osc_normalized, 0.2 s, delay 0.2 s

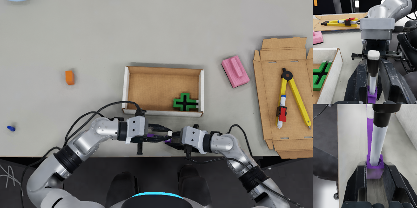R 225 -26 19, 13 88 -45, 99 -15 1, 18. L 225 -20 100, 0 -97 -22, -100 0 0, 14. Camera 60 6 938, 28 1 -96, 3 -100 0

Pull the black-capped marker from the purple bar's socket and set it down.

[0.000, 0.000, 0.000, 0.000, 0.000, 0.000, 1.00, 0.003, 0.001, 0.059, 0.000, 0.000, 0.000, 1.00]
